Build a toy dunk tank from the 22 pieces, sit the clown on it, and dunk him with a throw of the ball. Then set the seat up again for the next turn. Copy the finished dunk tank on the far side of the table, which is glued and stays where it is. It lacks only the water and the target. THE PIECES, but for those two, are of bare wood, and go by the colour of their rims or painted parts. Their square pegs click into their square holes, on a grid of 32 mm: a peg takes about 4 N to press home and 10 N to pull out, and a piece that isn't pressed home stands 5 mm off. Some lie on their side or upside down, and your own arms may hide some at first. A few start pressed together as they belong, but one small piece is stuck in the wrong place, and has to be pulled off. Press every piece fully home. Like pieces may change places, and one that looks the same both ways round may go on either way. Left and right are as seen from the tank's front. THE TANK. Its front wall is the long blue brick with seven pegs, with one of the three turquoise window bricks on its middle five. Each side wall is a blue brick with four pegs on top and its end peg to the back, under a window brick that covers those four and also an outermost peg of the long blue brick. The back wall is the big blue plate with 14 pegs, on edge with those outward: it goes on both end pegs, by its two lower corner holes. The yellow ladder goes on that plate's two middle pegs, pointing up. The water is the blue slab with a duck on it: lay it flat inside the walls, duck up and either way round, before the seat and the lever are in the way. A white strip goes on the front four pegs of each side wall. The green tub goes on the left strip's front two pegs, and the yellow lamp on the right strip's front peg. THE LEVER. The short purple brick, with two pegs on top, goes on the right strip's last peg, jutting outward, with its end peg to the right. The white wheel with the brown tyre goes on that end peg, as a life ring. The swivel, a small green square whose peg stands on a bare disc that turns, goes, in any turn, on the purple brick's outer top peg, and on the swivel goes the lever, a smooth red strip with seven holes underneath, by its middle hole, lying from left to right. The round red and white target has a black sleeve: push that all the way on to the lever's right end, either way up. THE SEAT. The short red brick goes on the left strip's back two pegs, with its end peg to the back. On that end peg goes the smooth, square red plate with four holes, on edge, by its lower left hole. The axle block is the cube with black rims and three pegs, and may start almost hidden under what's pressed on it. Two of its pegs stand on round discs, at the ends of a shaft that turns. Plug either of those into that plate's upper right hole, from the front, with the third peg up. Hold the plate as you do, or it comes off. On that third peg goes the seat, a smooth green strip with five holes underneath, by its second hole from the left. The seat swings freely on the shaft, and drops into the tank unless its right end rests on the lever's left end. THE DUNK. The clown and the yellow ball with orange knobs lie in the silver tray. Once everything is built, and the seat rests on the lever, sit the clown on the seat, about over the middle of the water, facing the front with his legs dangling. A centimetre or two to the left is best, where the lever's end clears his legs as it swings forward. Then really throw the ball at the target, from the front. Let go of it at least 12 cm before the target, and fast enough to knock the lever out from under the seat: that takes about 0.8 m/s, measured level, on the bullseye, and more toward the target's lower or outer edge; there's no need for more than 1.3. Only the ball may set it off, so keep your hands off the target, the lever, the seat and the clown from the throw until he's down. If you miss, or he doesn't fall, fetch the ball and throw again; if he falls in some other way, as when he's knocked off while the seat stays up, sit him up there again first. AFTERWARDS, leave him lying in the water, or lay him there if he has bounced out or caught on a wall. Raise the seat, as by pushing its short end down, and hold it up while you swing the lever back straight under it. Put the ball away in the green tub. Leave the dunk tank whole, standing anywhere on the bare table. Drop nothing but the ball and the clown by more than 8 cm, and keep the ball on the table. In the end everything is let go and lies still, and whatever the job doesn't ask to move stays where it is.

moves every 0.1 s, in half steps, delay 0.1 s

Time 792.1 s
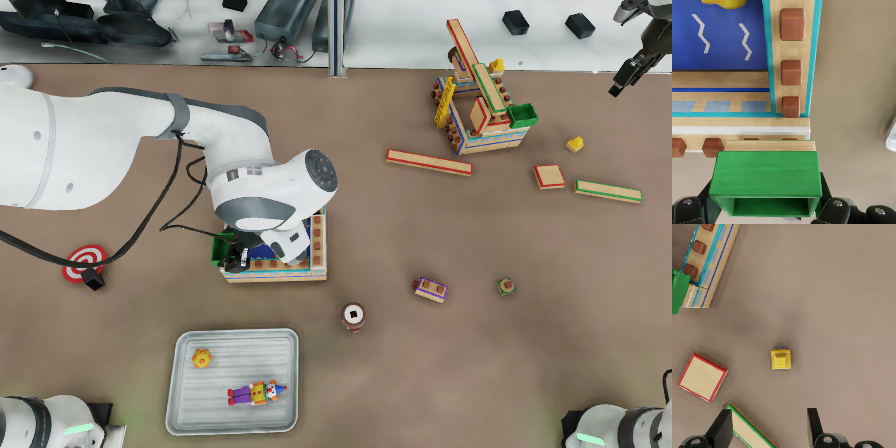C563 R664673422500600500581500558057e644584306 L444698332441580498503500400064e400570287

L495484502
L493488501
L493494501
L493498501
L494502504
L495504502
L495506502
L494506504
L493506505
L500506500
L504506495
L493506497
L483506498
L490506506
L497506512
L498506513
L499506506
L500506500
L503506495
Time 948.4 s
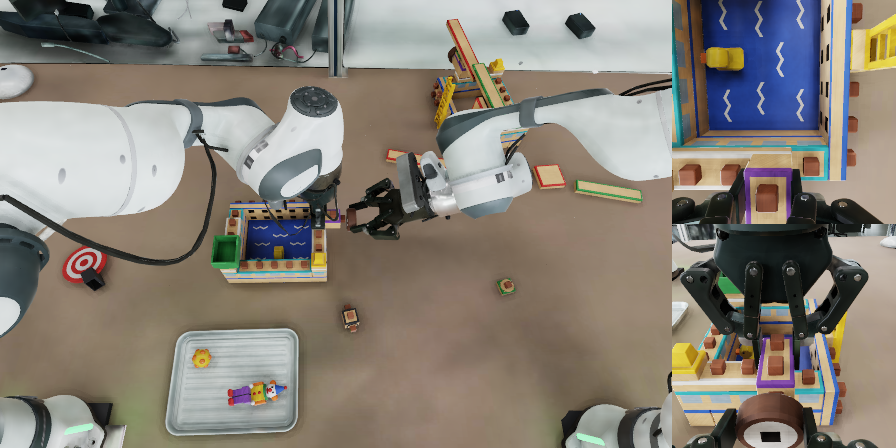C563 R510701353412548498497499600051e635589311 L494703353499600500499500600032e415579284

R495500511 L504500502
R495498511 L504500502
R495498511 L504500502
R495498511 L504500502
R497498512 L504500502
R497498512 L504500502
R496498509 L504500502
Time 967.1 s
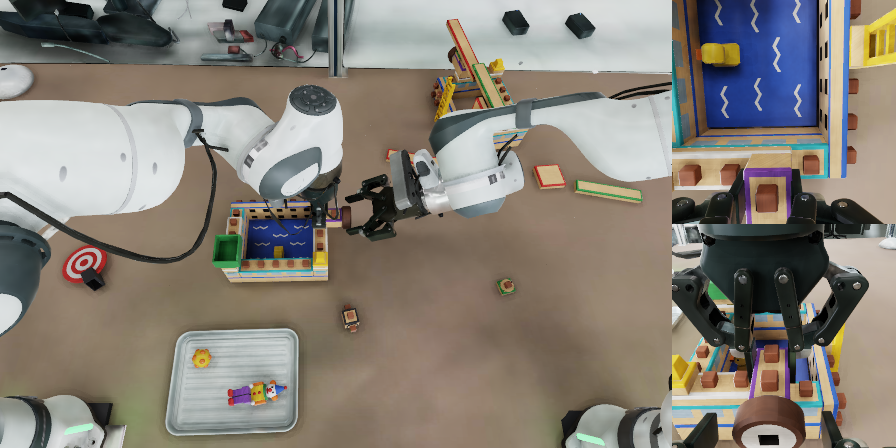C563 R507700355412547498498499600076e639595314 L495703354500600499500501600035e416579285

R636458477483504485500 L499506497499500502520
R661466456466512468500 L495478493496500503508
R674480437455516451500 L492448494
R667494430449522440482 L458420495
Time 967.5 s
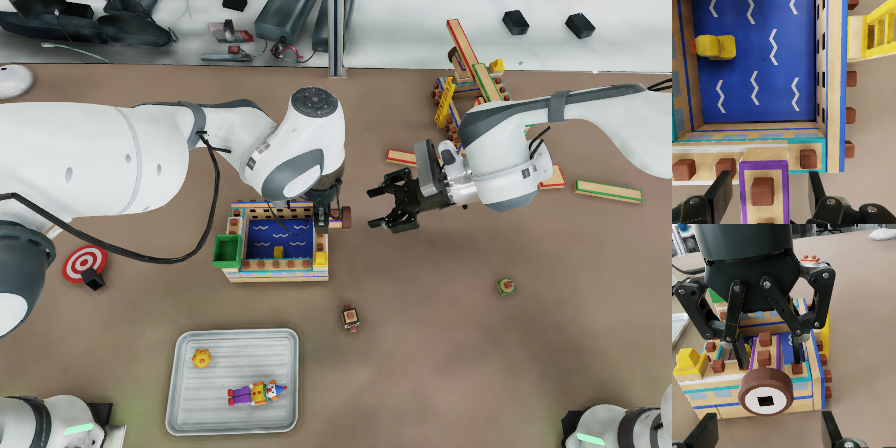C563 R521696356413549496502511599076e644586307 L496703354502600500501500600058e416579285

R655500428448526433482 L425398495498502504500
R642498435452532430483 L372398494498504504500
R634498443453534431500 L328408488498508504500
R627498448458538431500 L294424481497510505500
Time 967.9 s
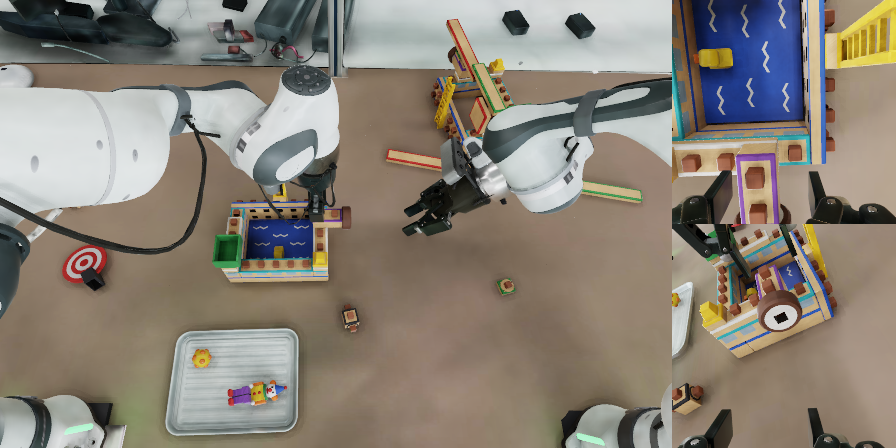C563 R541697348430570488521537591057e637569290 L492694357502600500503500600058e411575284

R625498453461542433500 L280436472497512505500
R621498456465546434500 L281442466498512504500
R620496458469548436500 L289446463499514502500
R620496458473550436500 L295448461500516500500
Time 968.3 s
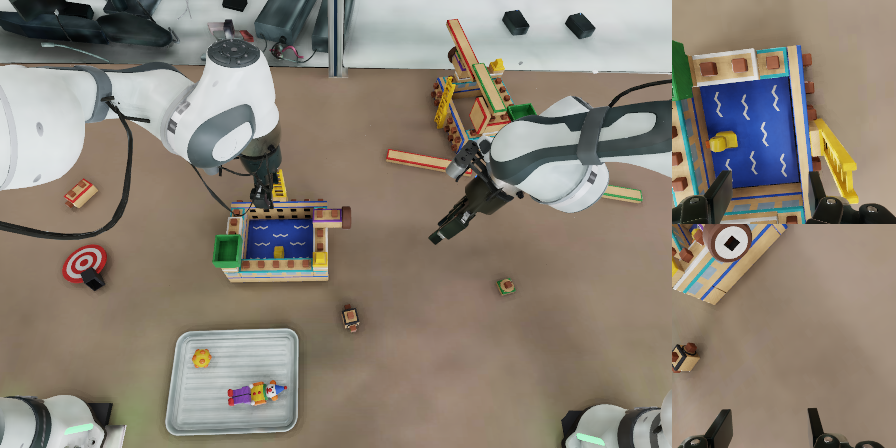C563 R557698342454587482552543573057e629561277 L465687359500600499510501600058e398565278

R621496456476550435500 L299448461500516500500
R626494454481552433500 L301450462502516501500
R629494453486552433500 L304450461502516501500
R633492451491550436500 L304452461502518501500
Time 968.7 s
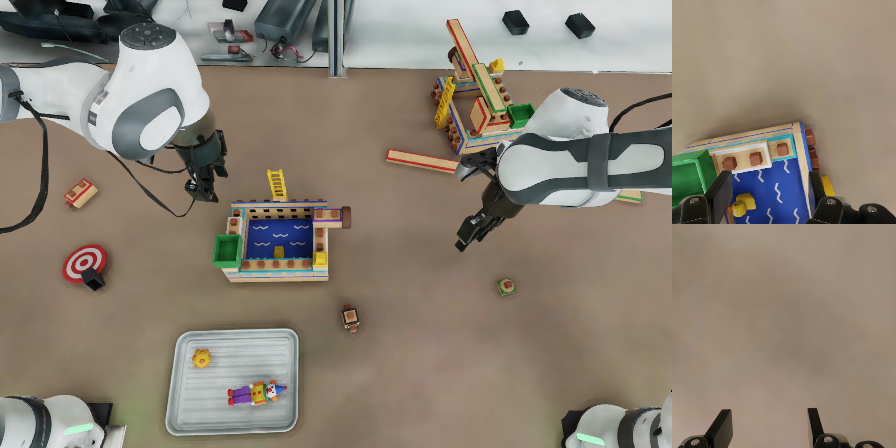C563 R574699337480595477581530550057e627558270 L439681360501600498518501598058e385558270

R636492448496548440500 L304452461503518504500
R616508452499536455500 L304454459503518504500
R595522455502524468500 L308454456500516504500
R565530462502512481500 L322458454498514504500
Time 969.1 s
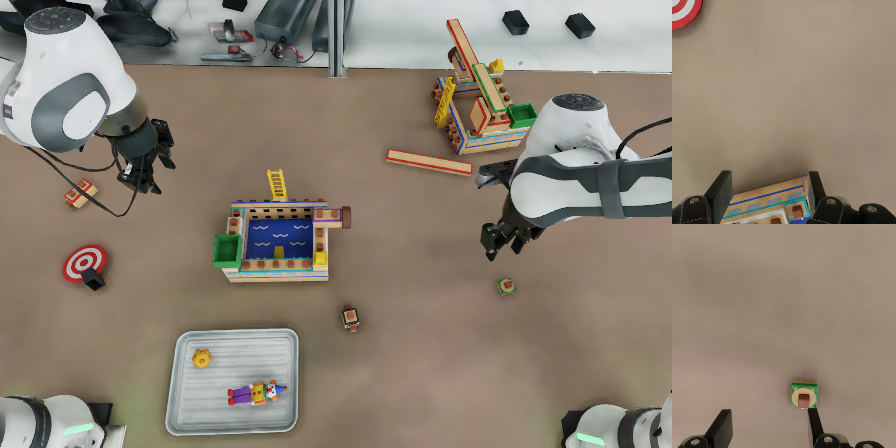C563 R591700331502597474596506529057e626557266 L413676361501600500527500596058e374555262

R540534473503506490500 L334460453498512504500
R525524485504504495500 L361466453499510502500
R514514494 L380472453499508502500e457496428
R510508498 L410480452499508502500e468498438
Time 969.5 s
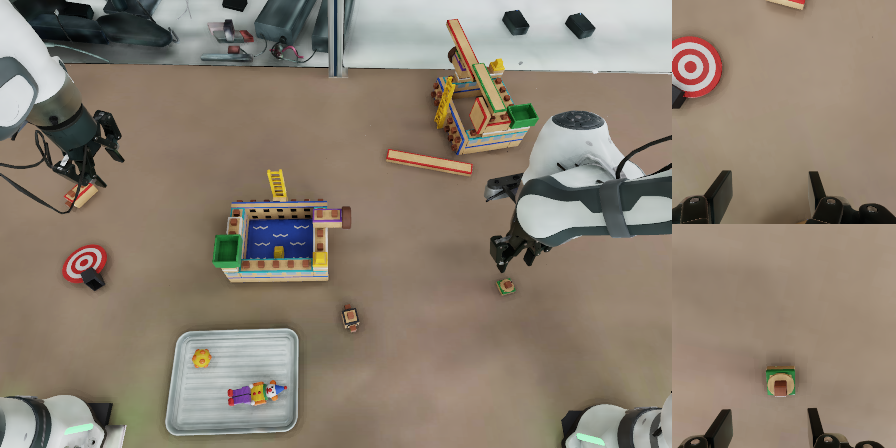C563 R597704327506596474597500525057e626556265 L390671362501600501532499595058e367554256

R509506500 L430484453498506504500
R509506500 L456488452496504503500
R509506500 L476492453
R509506500 L484492455
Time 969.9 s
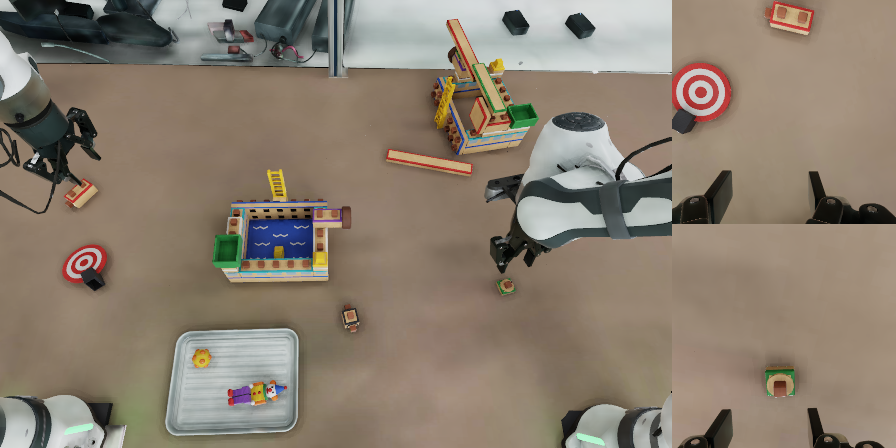C563 R597705327507596474597500525057e626556265 L381669362502600501534499594058e365553253

R509506500 L486492455
R507504499 L486492455
R507502499 L484492455
R504500500 L484492455
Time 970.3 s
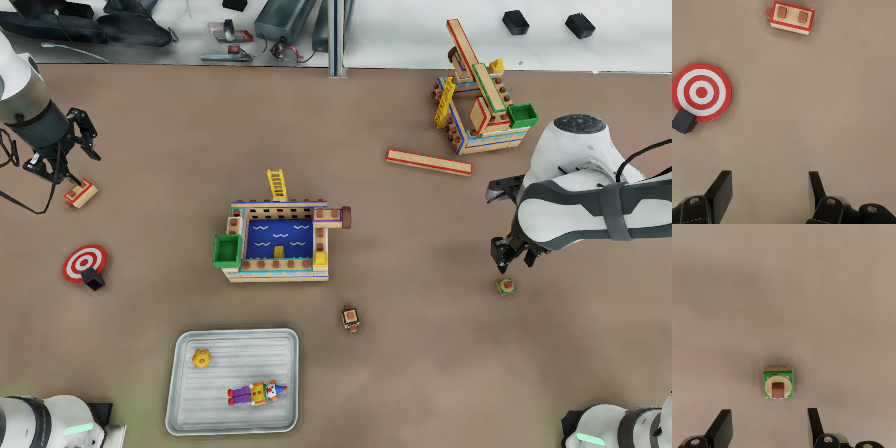C563 R597705326506597475597500524057e626556265 L381669361501600500534499594058e365553253

L487490463
L487490467
L487490472
L487490472
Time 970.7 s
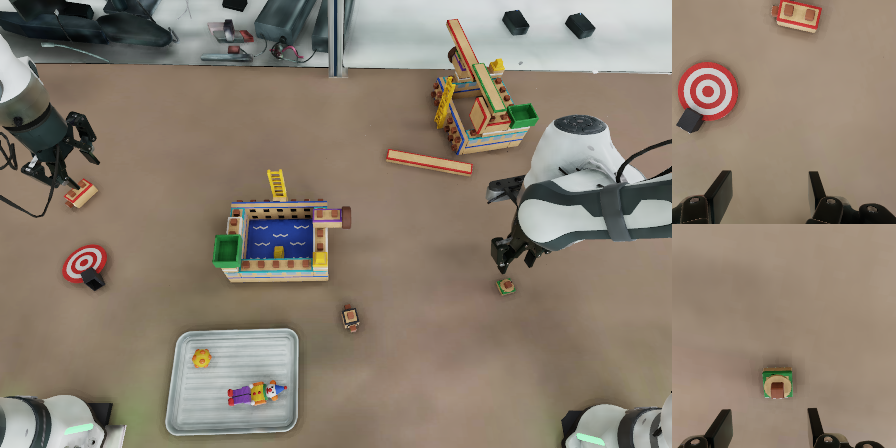C563 R597705326506597475597500524057e626556265 L381669360501600499535500594058e364553252

L487490472
L487490472
L486490473
L486488473
L486488473
L486488473
L486488473
L486488473
L490490475
L495490482
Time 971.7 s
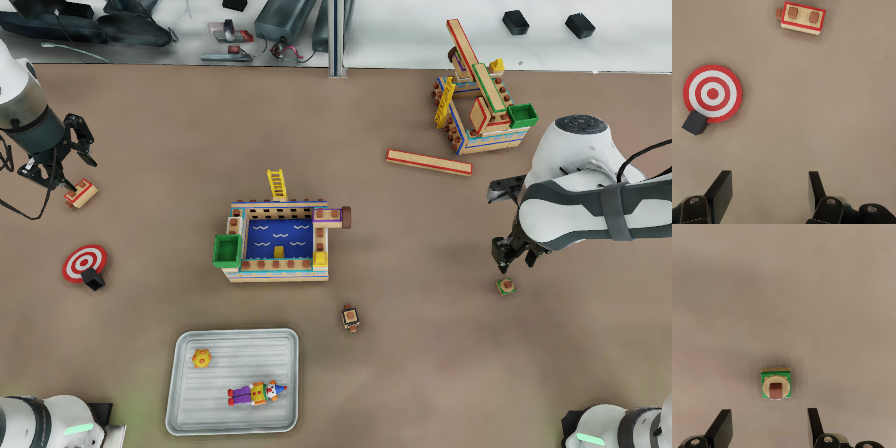C563 R598705327506597475597500524057e626556265 L380669358500600499536501593058e364553251

L499494488
L500498496
hold
hold
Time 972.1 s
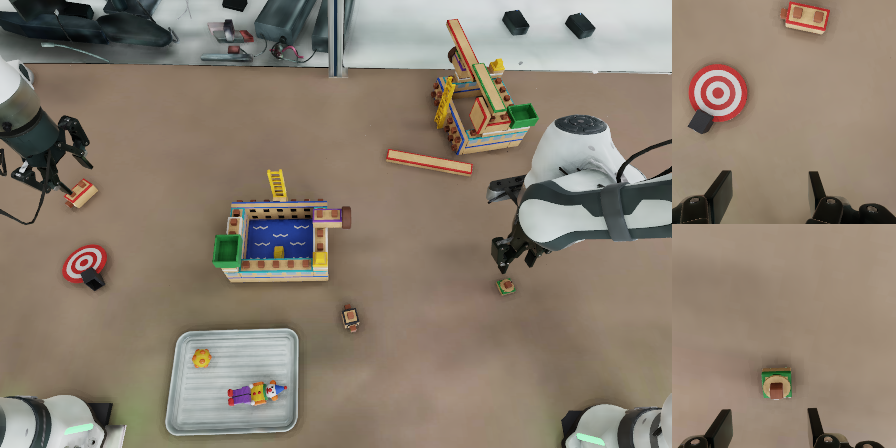C563 R598705327506597475597500524057e626556265 L379668356501600499536500593058e362553248

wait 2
R503518495
R504538491
R505558485
R500568482
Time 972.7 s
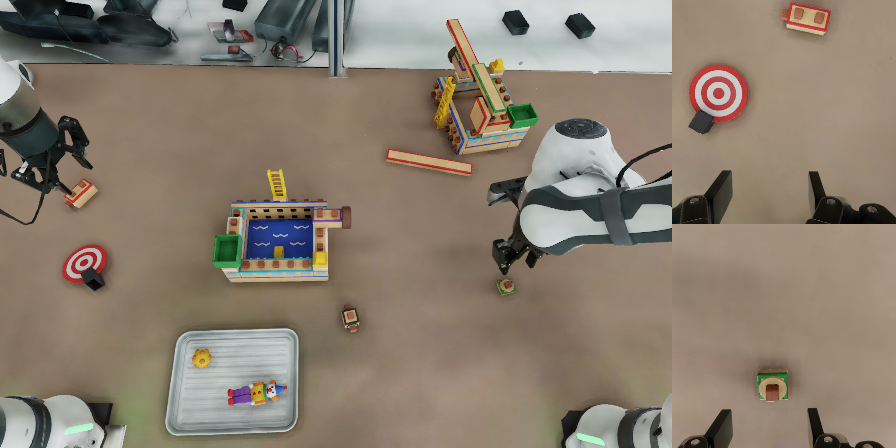C563 R599707326508597477597499526057e626557266 L379668356501600499535500594058e362553248

R494570484494502504500
R491566487491504505500
R489560490491504505500
R487552494494506504500
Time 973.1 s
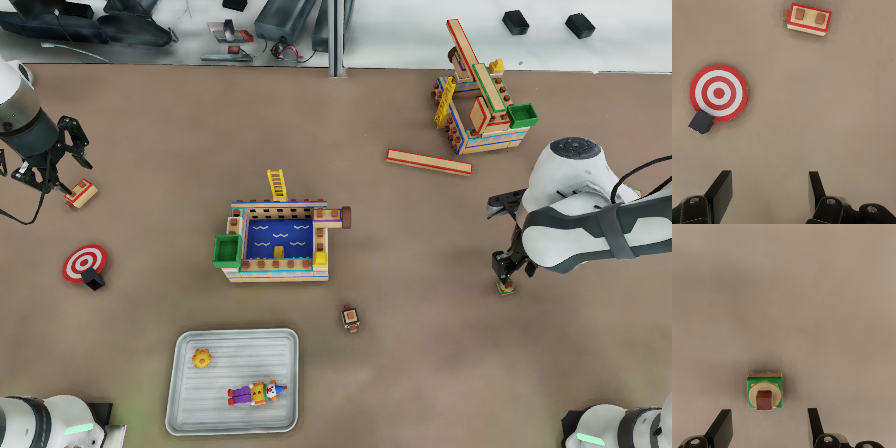C563 R600714323509597477596498527057e628558271 L379668356501600499535500594058e362553248

R487546496495506502500
R487536496495506502500
R487534496495504502500
R487534496
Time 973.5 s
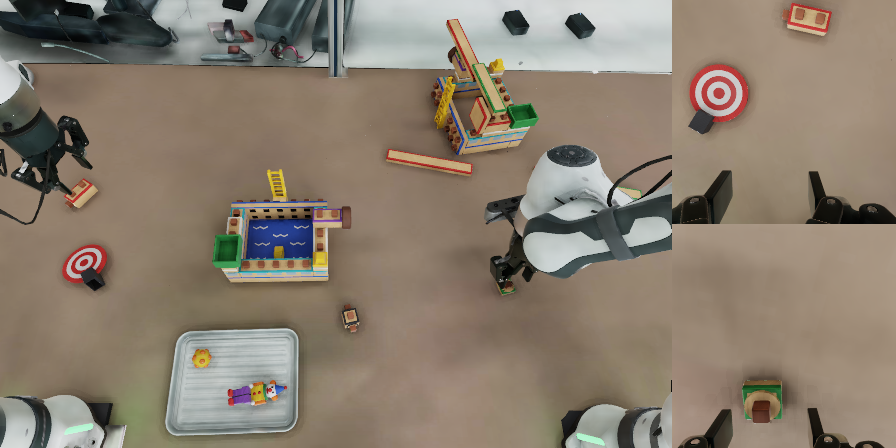C563 R601718323508597476596499527057e630560275 L379668356501600499535500594058e362553248

R487536496
R487534496497504501500
R487530496497504501500
R487526496496506500500
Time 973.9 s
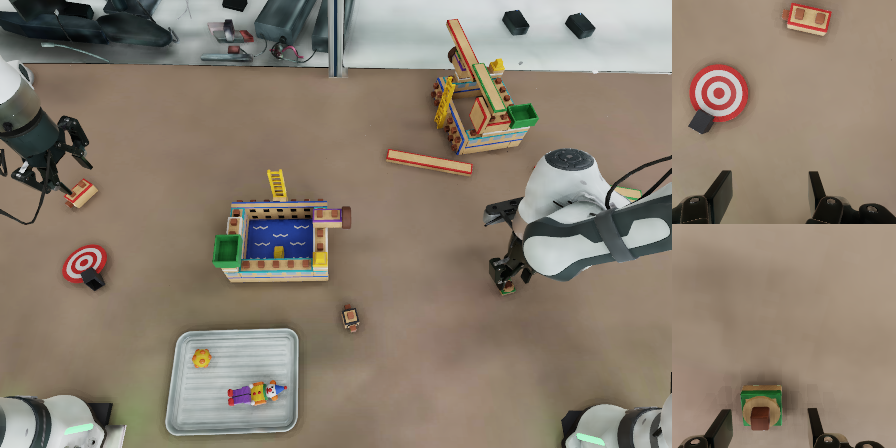C563 R601720323508597476596499527057e630561277 L379668356501600499535500594058e362553248

R489522495496506500500
R488520497496504500500
R488520497
R488520497495504502500
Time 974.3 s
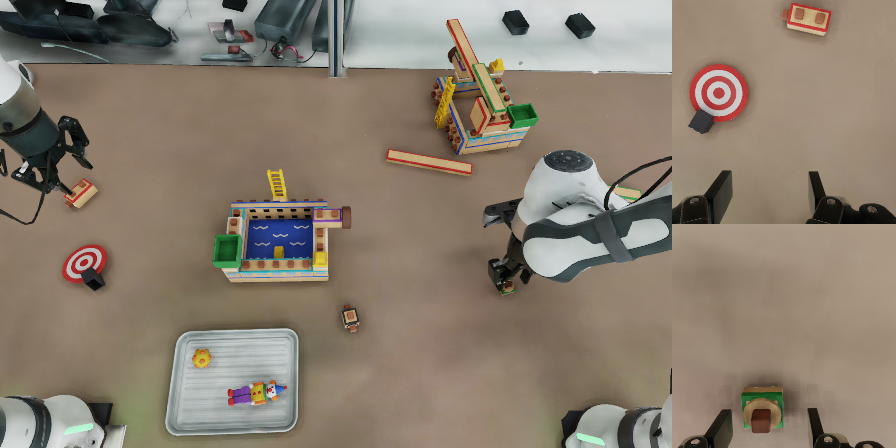C563 R601721322508597476596499527057e630561278 L379668356500600499535500594058e363553248

R488520497495504502500
R488520497495504502500
R488520497495504502500
R488520497495504502500
R488520497495504502500
R489518499
R490512502
R493506505
R495502506
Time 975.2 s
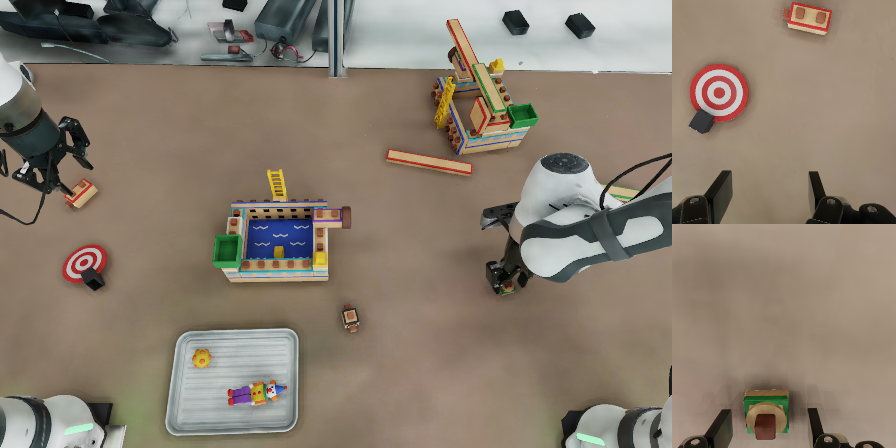C563 R600723321507596474597500526057e631562281 L379668356500600499535501594058e363553248

R497498505
R497498505
R498498504
R498498504
R498498504
R498498504
R498498504
R498498504
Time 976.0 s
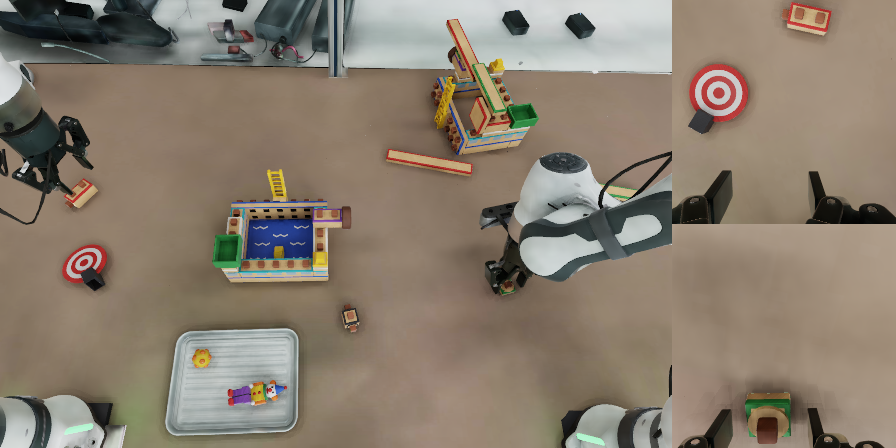C563 R599724322506596474597501525057e631563281 L379668356500600499535500594058e363553248

hold
hold
hold
hold
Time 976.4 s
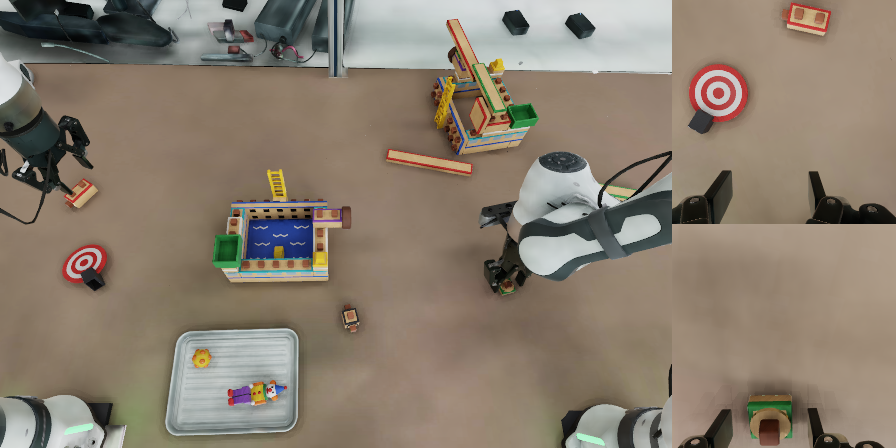C563 R599723322506596474597500525057e631563281 L379668356500600499535500594058e363553248

hold
R503500499501500498460
R503500499501500498460
R501500498500500500460
R501498498500500500460
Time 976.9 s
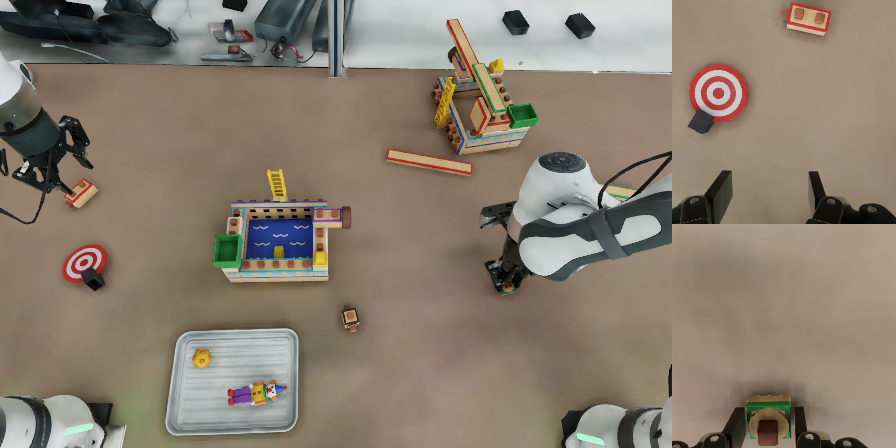C563 R599723322507596474597500525035e631563281 L379668356500600499535501594058e363553248

R501498498500500500469
R501500498500500500469
R501500498500500500469
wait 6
R501472498
R501446498
R474418521500490504490
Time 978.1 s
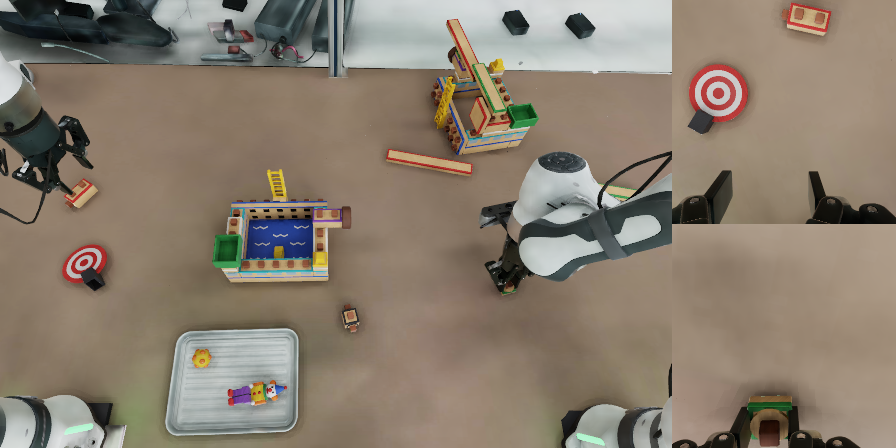C563 R599723322507596474597500525030e630562281 L379668356500600499535501594058e363553248

R449396542501480507490
R417396571501468512490
R393408584499460515490
R371424589498454517490
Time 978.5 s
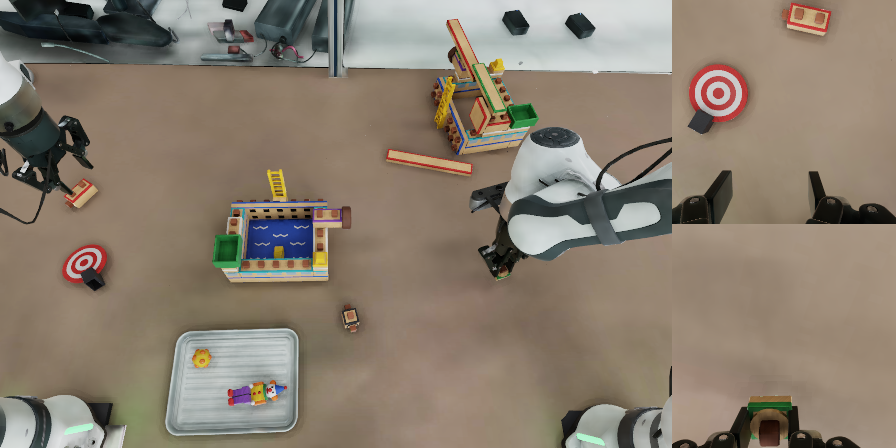C563 R591712330508597476594501535030e628560276 L379668356500600499535501594058e363553248

R358438587496450518490
R348450585492446516490
R347458586490442515490
R342464584489440513490
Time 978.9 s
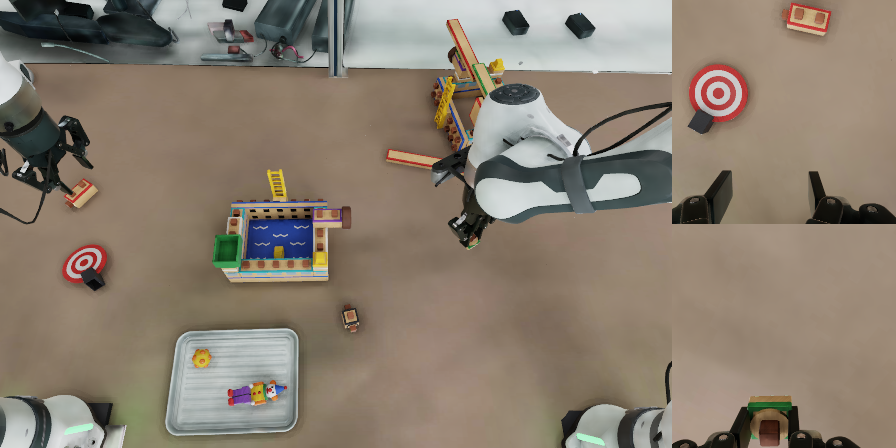C563 R572701342508598480582505557030e625563280 L379668356500600499535501594058e363553248

R341464581490438511490
R335464571492436507490
R332460563496434505490
R328456548497432501490
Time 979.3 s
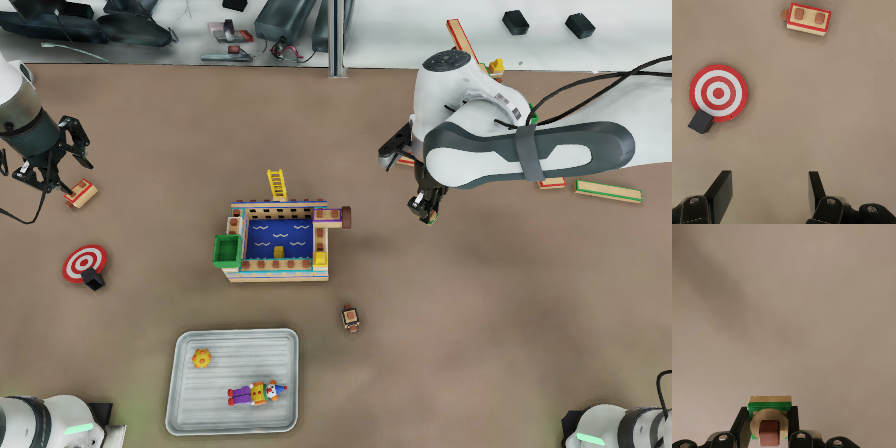C563 R549694353512598482560508580030e619572293 L379668356500600499535501594058e363553248

R327452537499430497490
R329450520501430494490
R329448509502430492490
R341454494503434490490
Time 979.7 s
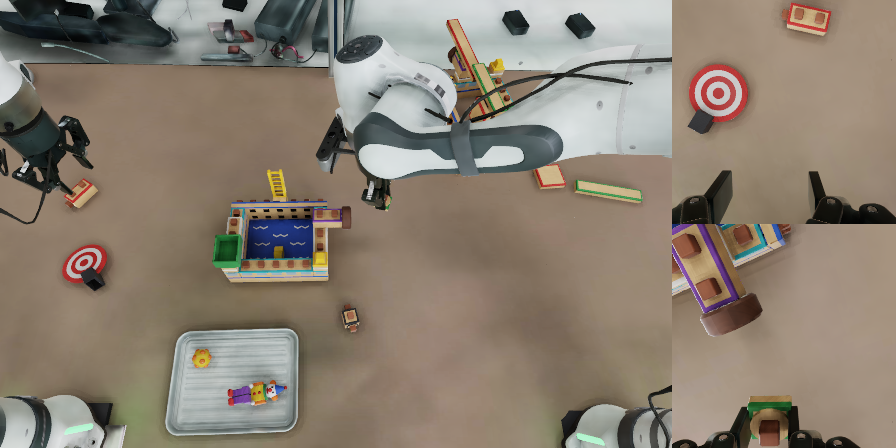C563 R524687357520597491529503596030e604583299 L379668356500600499535501594058e363553248

R352462484503438490490
R399504489500456496490
R439540497496474498490
R478554509493488501490
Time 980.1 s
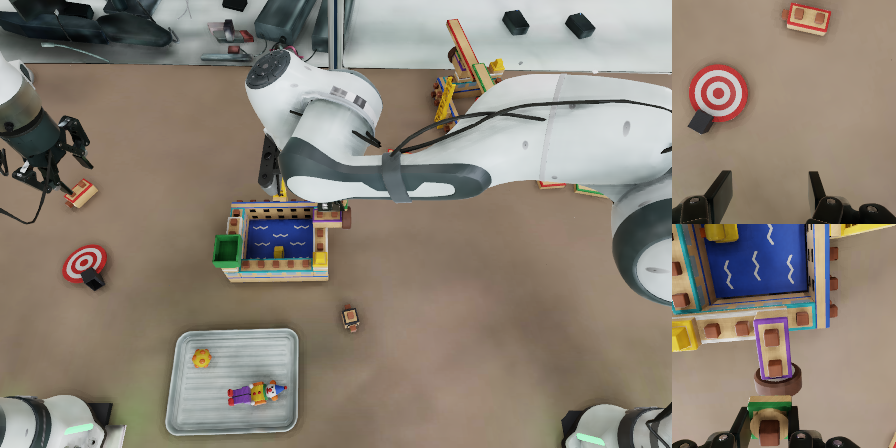C563 R503683353527596502502497600030e588593297 L379668356500600499535501594058e363553248

R497552516492494503490
R497528516494494504490
R493508510494494504490
R491494505496492505490
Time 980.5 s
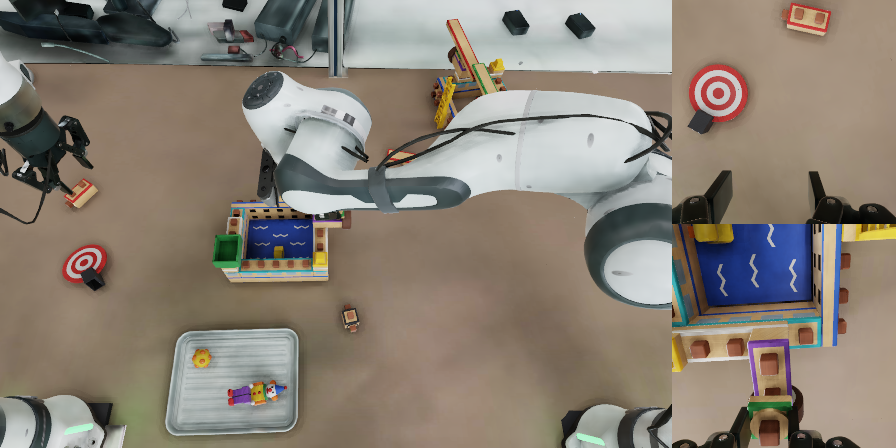C563 R503692354529596501501498600030e585598298 L379668356500600499535500594058e363553248

R491488505496492505490
R492488503496492505490
R492490503496494505490
R490490502496494505490
R493490501496494505490
R493490501496494505490
R493490501496494505490
R493490501496494505490
R493490501496494505490
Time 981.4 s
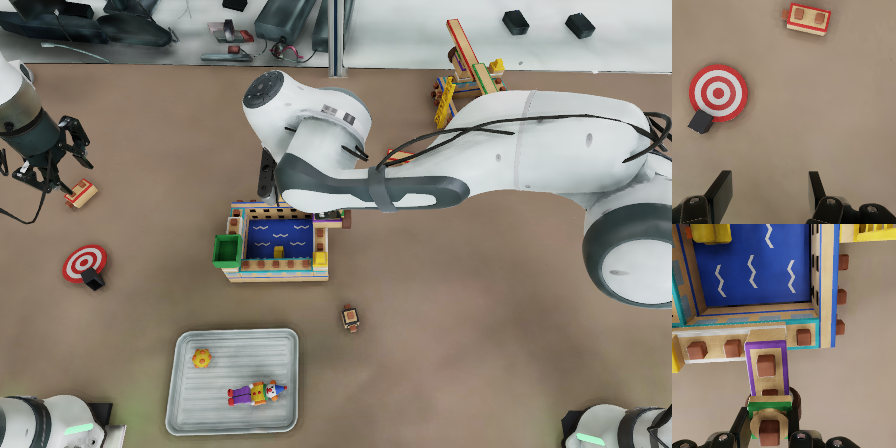C563 R503692354528596501500498600030e585598298 L379668356500600499535500594058e363553248

R493492501496494505490
R495494497496496505490
R497498496
R497500496
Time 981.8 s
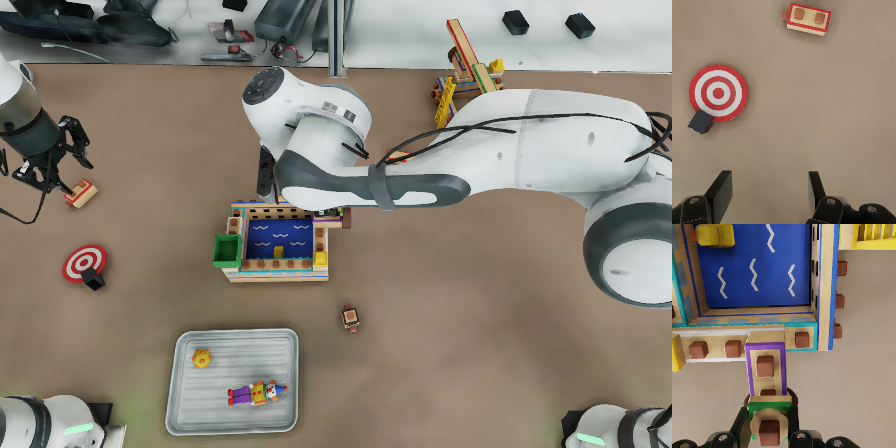C563 R502691355527596502498499600030e585598298 L379668356500600499535500594058e363553248

R500500496
R500500496
R500500496
R500500496
R500500496
R500500496
R500502496
R500502496
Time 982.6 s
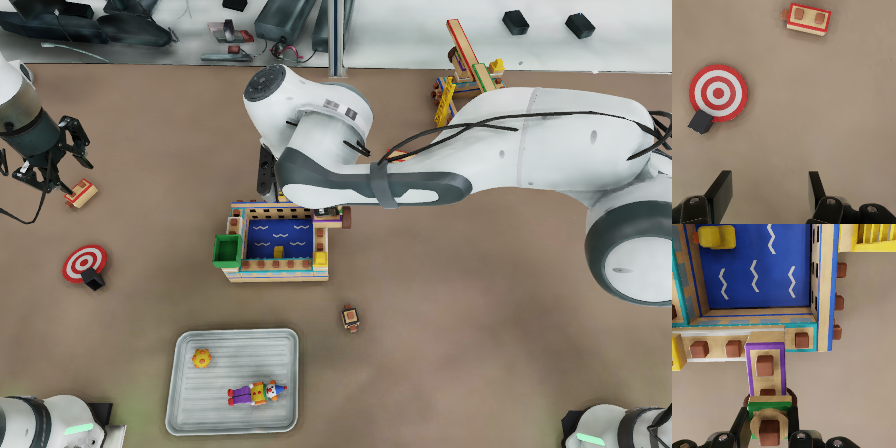C563 R502690355527596501498500600030e586598298 L379668356500600499535500594058e363553248

R501504494
R501504494
R499510493498502504490
R498514490499504506490
R500514491499504506490
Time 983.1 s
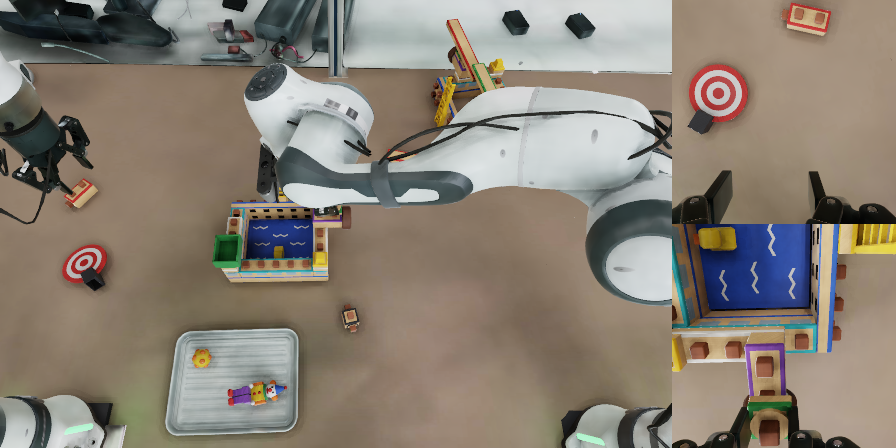C563 R502691355525597501497500600030e586598299 L379668356500600499535500594058e363553248

R503508488
R505502489
R505498489
R506498487
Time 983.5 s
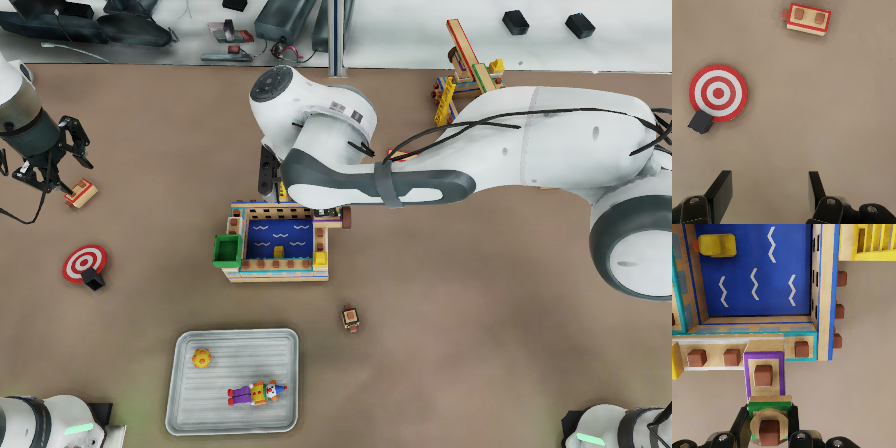C563 R501692355523597501497500600030e587598299 L379668356500600499535500594058e363553248

R506498487
R505498489
R505498489
R505498489
R505498489
R505498489
R505498489
R507498490
R506498492
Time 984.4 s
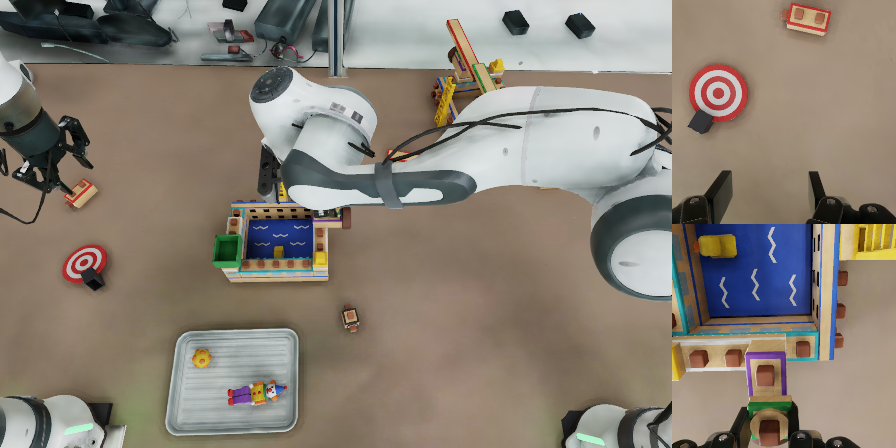C563 R501692355523597500498500600030e587597299 L379668356500600499535500594058e363553248

R506498496
R504498500
R504498502
R503498504
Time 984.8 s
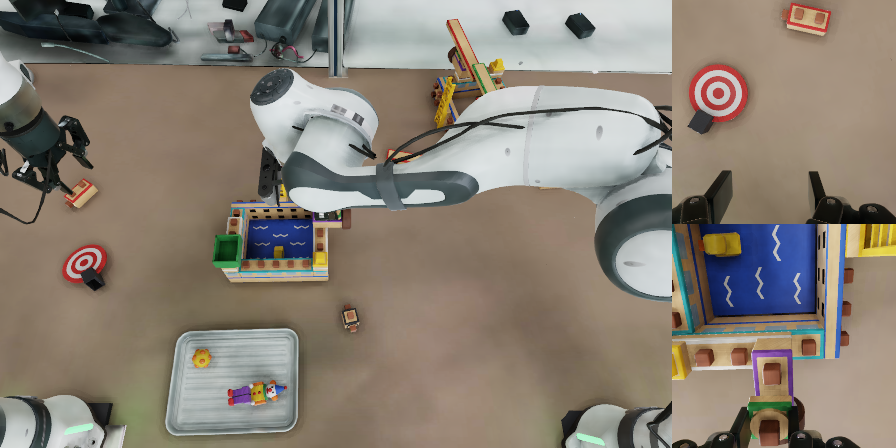C563 R501692354523597500499500600030e588597299 L379668356500600499535500594058e363553248

R503498504
R503498504
R503498504
R503498504
R503498504
R501498503
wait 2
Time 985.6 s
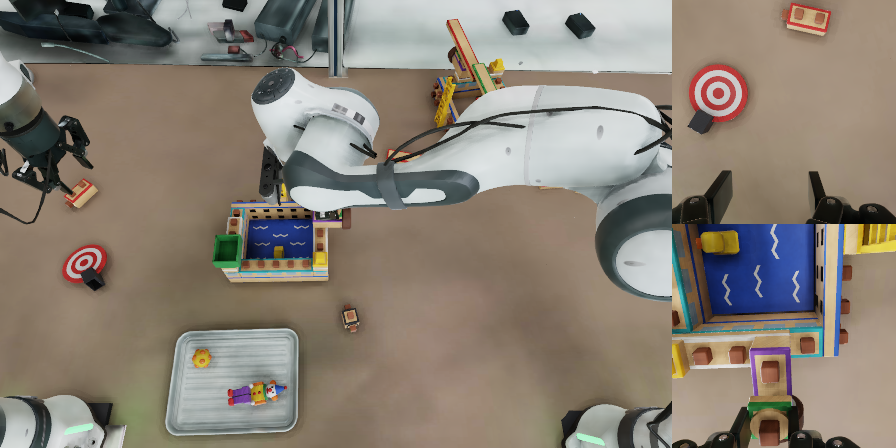C563 R502692354523597500499500600030e588596299 L379668356500600499535500594058e363553248

hold
R500490500500498496490
R500482500501498494490
R500486500500498491490
R499490502500498491490
R496496503499498493490
R494502504499498493490
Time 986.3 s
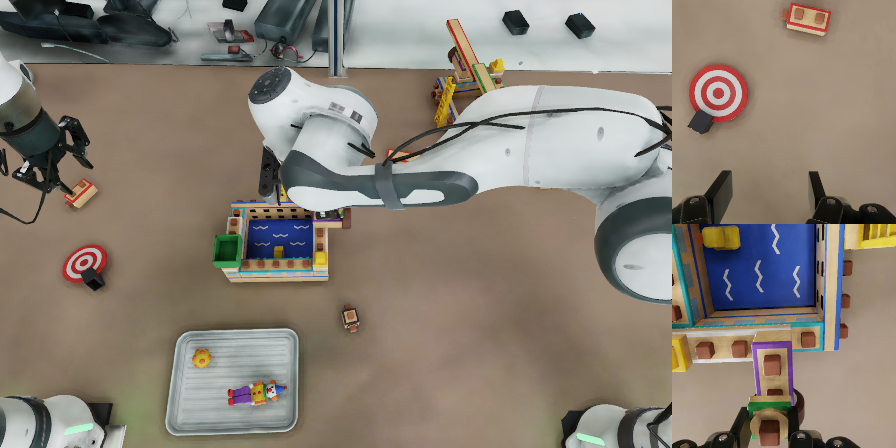C563 R502691353525597500499500600030e587596298 L379668356500600499535500594058e363553248

R494504504
R493504505
R493506505
R493506505
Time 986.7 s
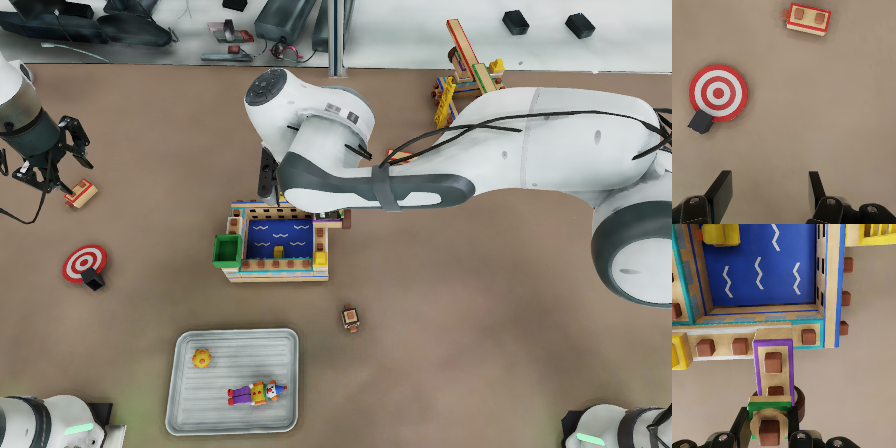C563 R503691353527596501499499600030e586596298 L379668356500600499535500594058e363553248

R493506505
R491506505
R491506505
R488506506
R489504508
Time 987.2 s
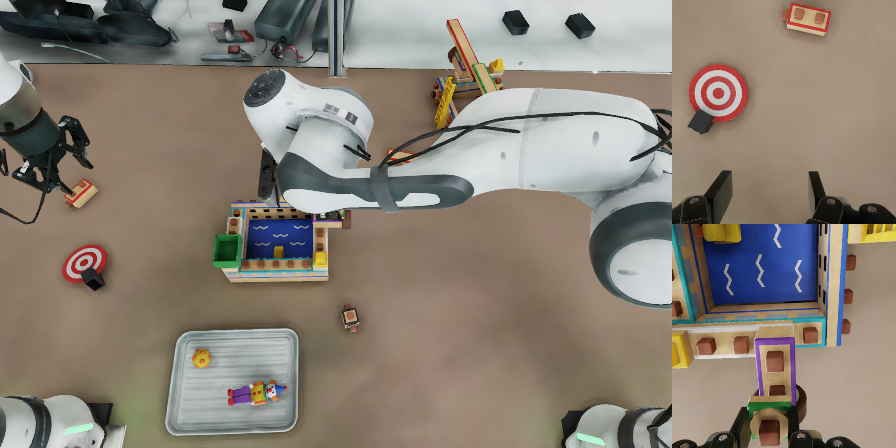C563 R503691353528596501499500600030e586597298 L379668356500600499535500594058e363553248

R491504509
R491502509
R491502509
R491502509
R489504510499498502490
R488504512
R489504510
R489504510
